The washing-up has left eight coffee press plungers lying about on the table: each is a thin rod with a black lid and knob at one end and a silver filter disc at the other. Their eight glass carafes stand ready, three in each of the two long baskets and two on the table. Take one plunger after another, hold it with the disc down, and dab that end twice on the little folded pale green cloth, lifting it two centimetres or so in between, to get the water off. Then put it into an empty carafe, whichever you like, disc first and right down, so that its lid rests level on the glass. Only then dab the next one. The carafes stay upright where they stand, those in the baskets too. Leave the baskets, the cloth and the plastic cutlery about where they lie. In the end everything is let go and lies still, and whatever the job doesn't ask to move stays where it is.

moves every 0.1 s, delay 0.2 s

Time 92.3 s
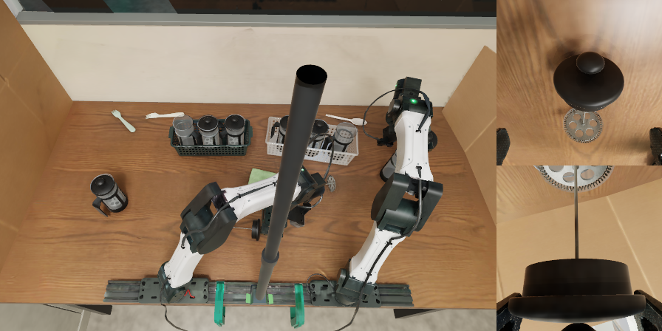C558 R637680384576564510506477597071 L516717336470595505492503400091

L497507496498502504500
L498505497498502503500
L498503498
L499502499
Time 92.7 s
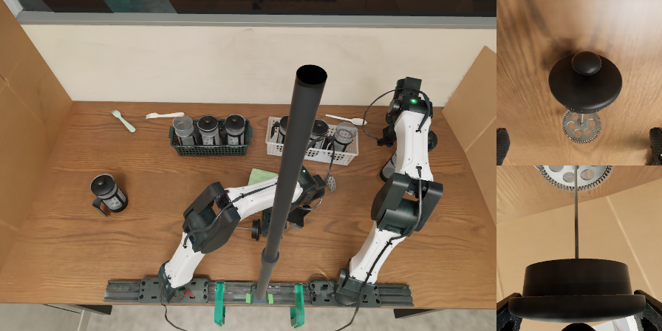C558 R638680384576564510506477597071 L515718336467594504491501400091

hold
hold
hold
hold
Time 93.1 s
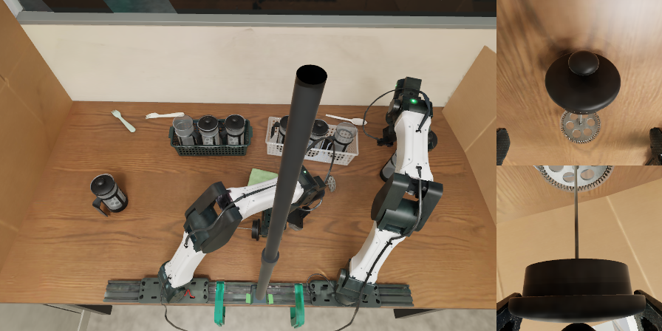C558 R638680384576564510506477597071 L515719335465594503490499401091

R501507502498500501490 L500508498
R501514504496500501490 L499515497
R502523506494500502490 L497529497
R502532508491500503490 L493538496
R503541510489500503490 L492537496
R503543510489500503490 L491531496
R503541509490500503490 L493524497
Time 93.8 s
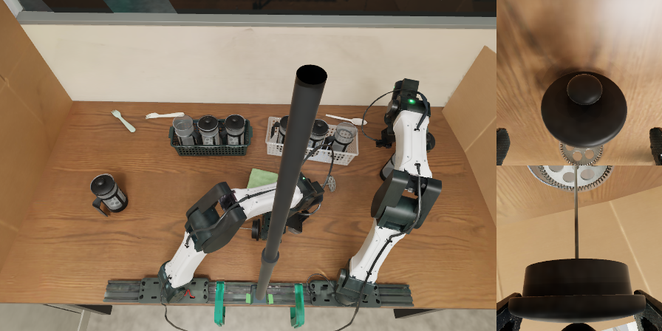C558 R638683385576565508507480598071 L516726335467594504489501401091

R502541509491500503490 L493520498
R502539508492500503490 L494514498
R502538508492500502490 L494509498
R502534507493500502490 L495505499
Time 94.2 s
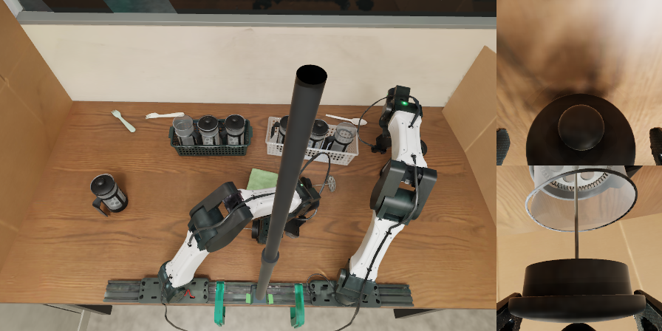C558 R639695387573568502507490599071 L514734335466594504489500401091

R501532506493500502490 L495505499
R501527505495500502490 L496505499
R501522504496500501490 L496505499
R500519503496500501490 L496503499
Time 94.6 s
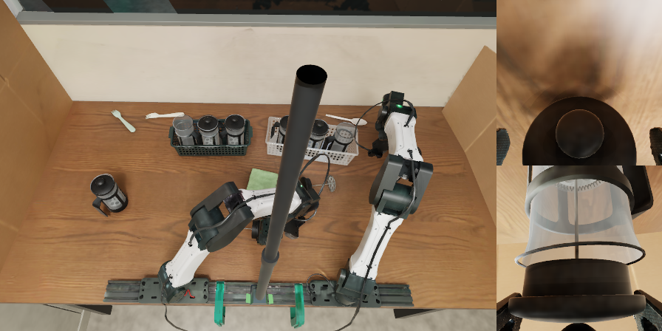C558 R639704389572569497507496600071 L514735334465594503489499401091

R500519501495500502490 L497502500
R500518501495500501490
R500515501496500501490
R500512501497500501490
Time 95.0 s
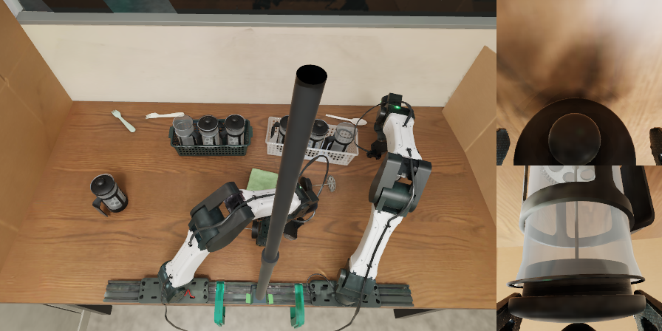C558 R639707390572570496507498600071 L513736334464593503489499401091

R500511501
R500511501
R500511501
R500509501
R500504501
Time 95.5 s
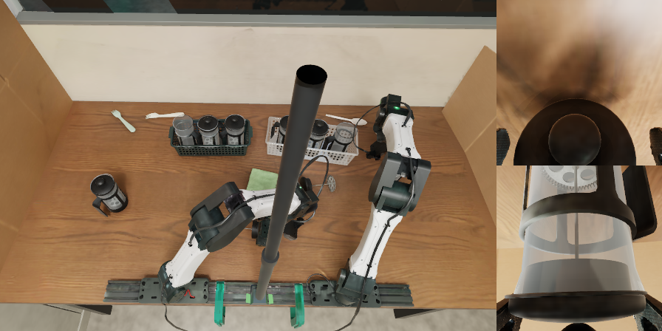C558 R639709390571570495507500600071 L513736334465593503489499401091

hold
hold
R500499502
R500499502
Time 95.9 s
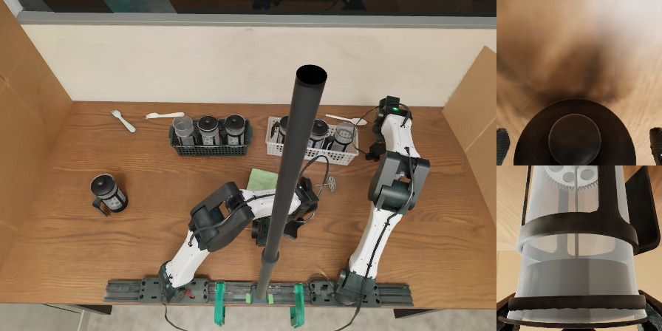C558 R639711390571570494507501600071 L513736334465593503489499401091

R500499502
R499498501
hold
hold
hold
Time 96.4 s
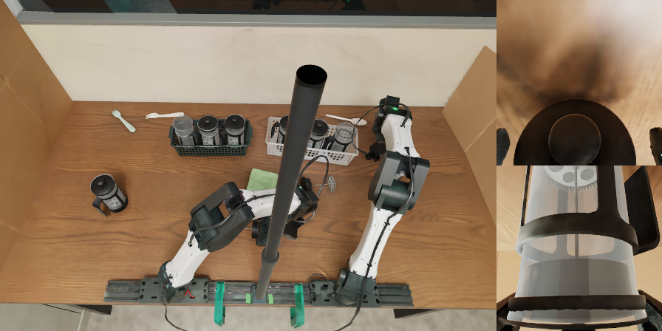C558 R639711390571570494507501600071 L513736334465593503489499401091

R500499501501500500521 L501499500500500499460
R500499501501500500521 L500499500500500500460
R499500500500500500518 L500499500500500500460
L500499500500500500460
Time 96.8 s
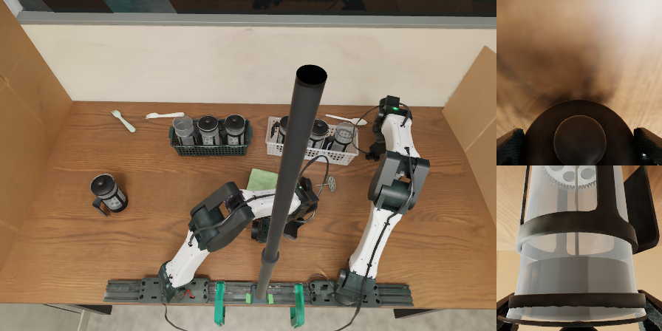C558 R639711390571570494507501600081 L513736334465593503489499401071

L501499500500500500460
hold
R497477502505501499500
R494455505509502498500
R488445502517509501500 L507481504502500496490
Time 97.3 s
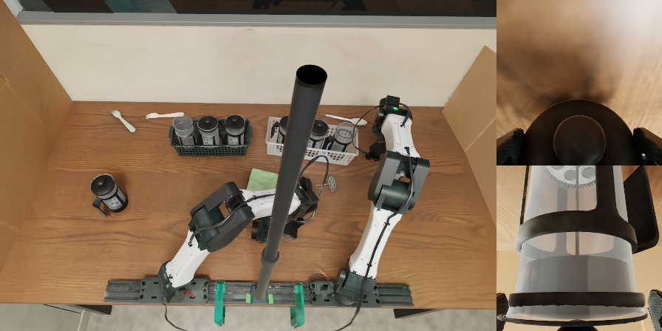C558 R639711390571570494507501600090 L513736334465593503489499401071

R482445497525515505500 L513462507503500492490
R483458487539526511500 L518447512494495481490
R487467481552536516500 L522437516486490470490
R493476472558543520500 L519441528481487458490
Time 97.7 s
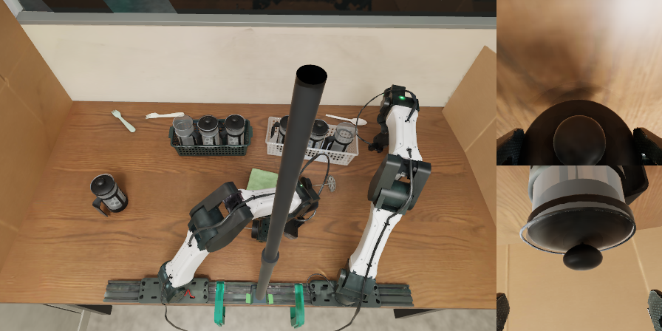C558 R637698389570572494517491598090 L514732334466594502490499401071

R499485467558546523500 L519448533480487451490
R501494467556547525500 L517457534484491447490
R499498469555546527500 L518460534488495444490
R499499470555546529500 L517458533496501442490
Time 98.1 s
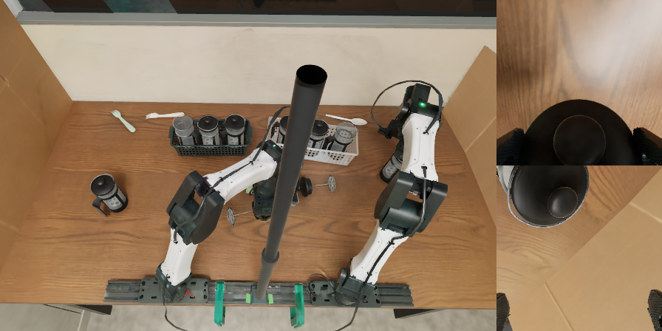C558 R638688381561578512556446564090 L516717347504599485506485401071

R499498469556545530500 L515457531501504442490
R499497470556545531500 L515459534507508442490
R498498470555543532500 L513461536511511443490
R498499471553539531500 L510471533514512451490
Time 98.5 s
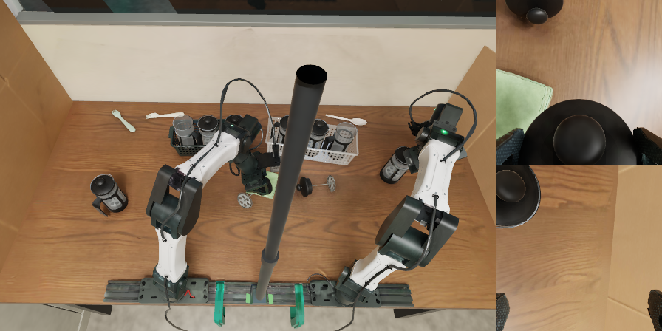C558 R642686370556577529582443495090 L518709365556582487503482402071

R499500471551536530500 L506484530514512458490
R498501476538525522500 L504504515507510472490
R498502482526516515500 L502515504501508483490
R494504492515507510500 L503510496498506490490
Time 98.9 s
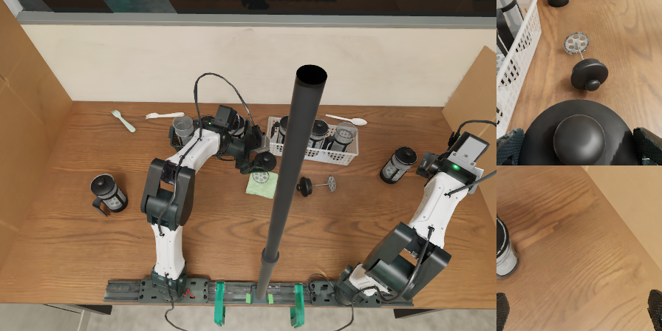C558 R647683360557570544577474442090 L520702380585552496493503400071

R492505497509502507500 L503503495499504492490
R491504500506500505500 L502498496499503494490
R492503500505499503500 L501497496498503495490
R493502499504499502500 L501497496498502495490
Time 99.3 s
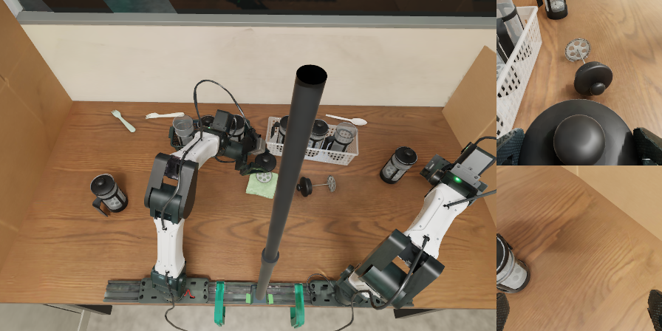C558 R648683356557566549569494428090 L520706382590543493490506401071

R493502499503498502500 L501497497498502496490
R495501500502499502500 L500498498499502497490
R497502500
R498502500
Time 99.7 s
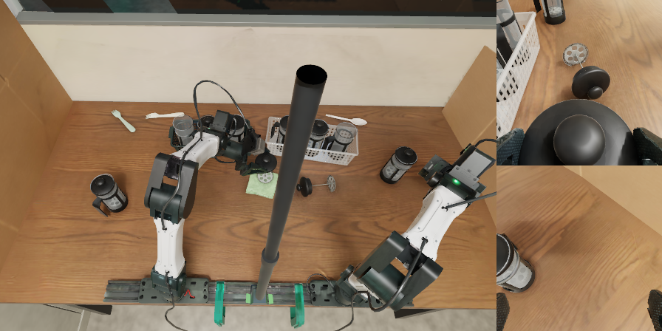C558 R647683356556566551569498428090 L521705381591540491488505401071

hold
hold
hold
hold
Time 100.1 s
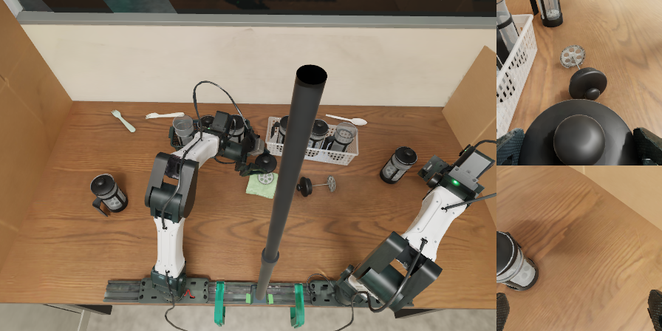C558 R646684356555566552569499428090 L521706381592539490487505401071

L500499502
L500508502498499501490
L499517503496499503490
L498527503494498506490
L496533503493497508490
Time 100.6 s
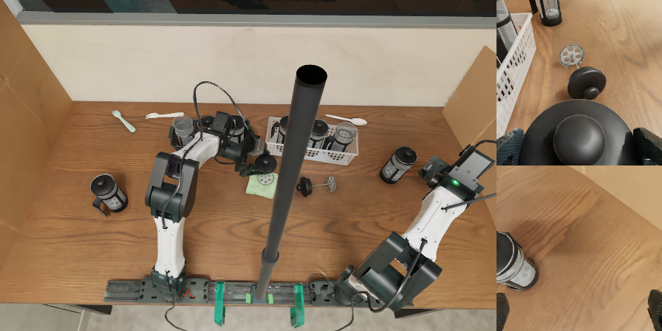C558 R646684356555566552569499428090 L521706380592539490487504401071

L496523503496497507490
L497514502498498506490
L499498501501499502490
L502482501505500497490
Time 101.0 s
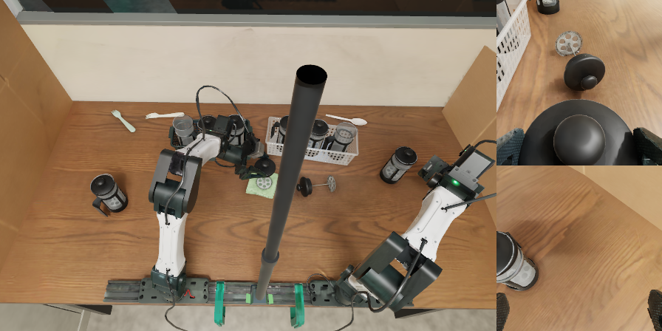C558 R646684356555566552569499428090 L520712381591540488487498401071

L501471500508500497490
L501460499511500496490
L501476499506500498490
L501498499500500499490
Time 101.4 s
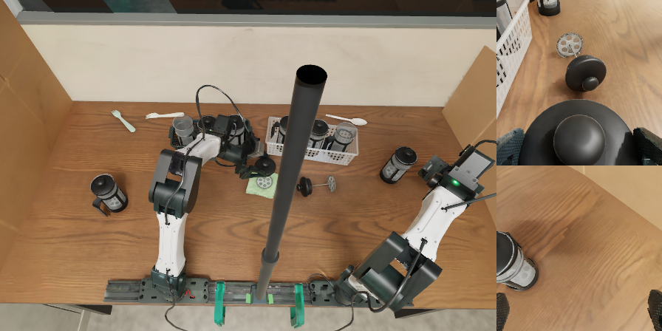C558 R646684356555566552569499428090 L520712381591540488487499401071

L498521500495498504490
L496535501492497509490
L496530501494497508490
L497519500496498506490
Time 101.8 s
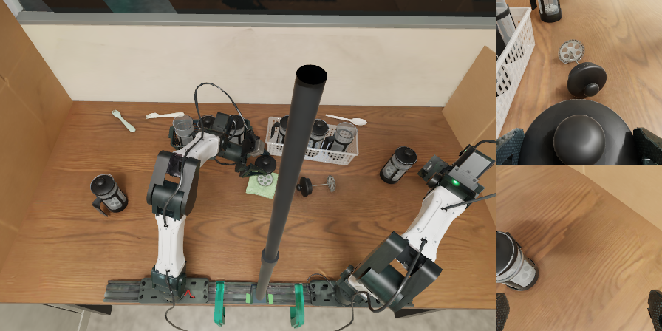C558 R646684356555566552569499428090 L520710381591540489487501401071

L500499500501499502490
L502484499504500497490
L502471498508500497490
L501458497511500496490
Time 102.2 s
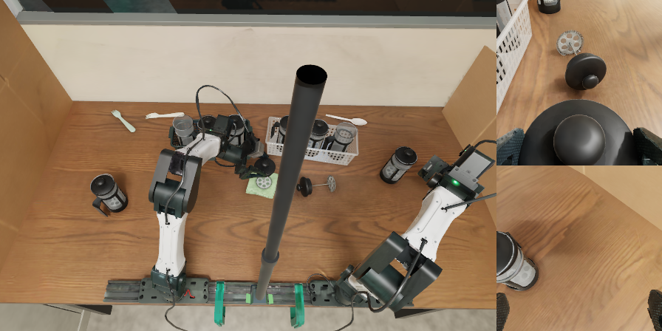C558 R646684356555566552569499428090 L520712381591541488488498401071

L495432500511498496490
L489413503511495497490
L467415510506487499490
L448425514502481501490
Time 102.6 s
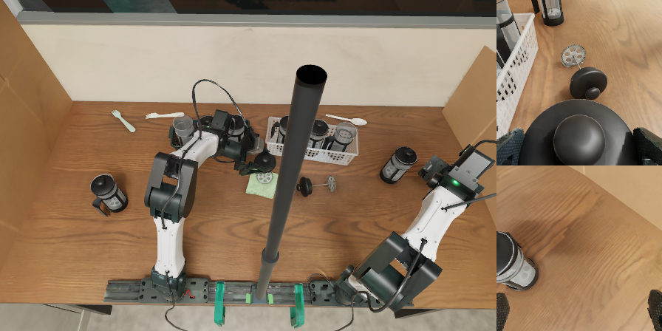C558 R646684356555566552569499428090 L519702381591539491488504401071

L432442516496475502490
L427454518494473503490
L426459516492472503490
L425459516492472503490
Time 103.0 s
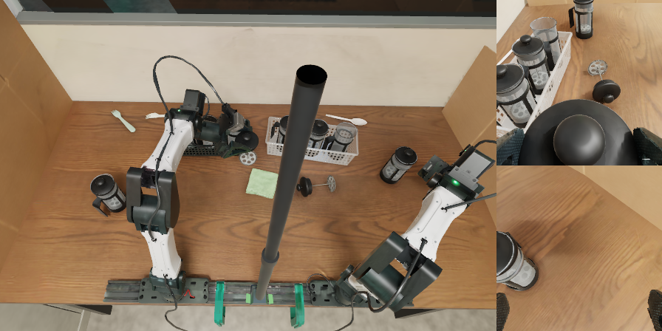C558 R646684356555566552569499428090 L505682386592539506505504400071

L427463516492473503490
L428468516492473502490
L439486515492478501490
L449505516491483500490
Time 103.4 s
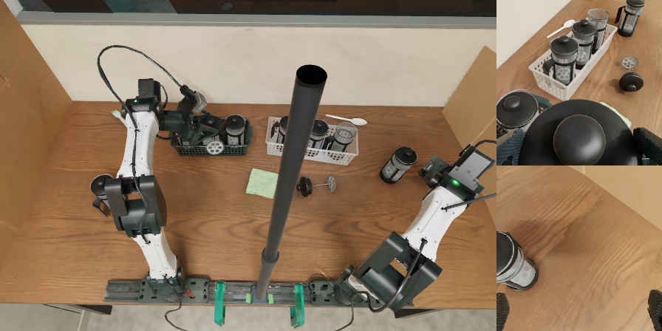C558 R646684356555566552569499428090 L475670393585543532539491408071

L467522514491489500490
L477529512491493500490
L489519506494496501490
L495512503496497501490
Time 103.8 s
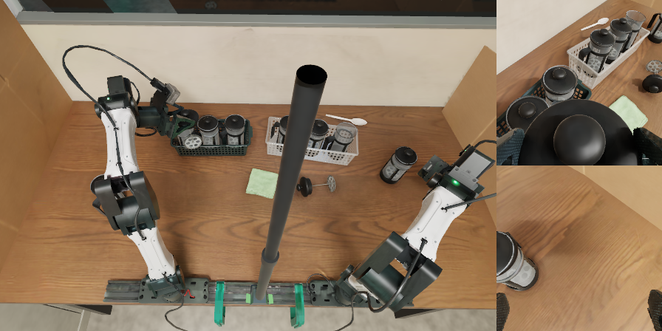C558 R646684356555566552569499428090 L459670399578545543554484417071

L498506500498498501490
L499505500
L499505499
L499505499
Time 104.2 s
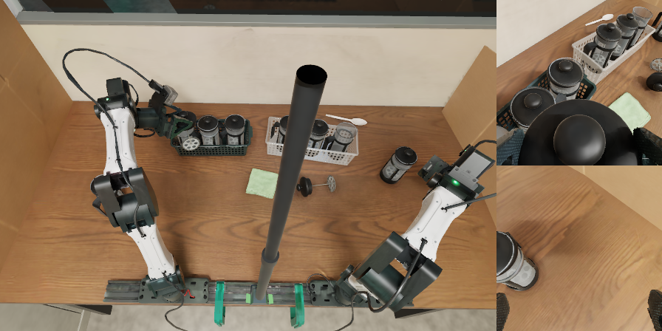C558 R646684356555566552569499428090 L457673400578546543555482419071

L499504499
hold
hold
hold
